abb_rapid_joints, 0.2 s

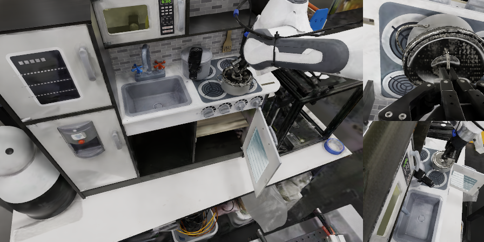R joints 8 6 -4 -110 4 138 -10, 675 57 604, 37 7 -93, -18 98 0, 5. Camera 66 474 1151, 61 -19 -77, -30 -95 0
MoveAbsJ [8.2,5.9,-4.1,-110.4,3.9,138.2,-10.0], vmax, fine, tool0;
g_MoveTo 4.8;

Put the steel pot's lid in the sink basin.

MoveAbsJ [8.2,5.1,-4.2,-106.3,3.4,132.8,-9.6], vmax, fine, tool0;
g_MoveTo 0.2;
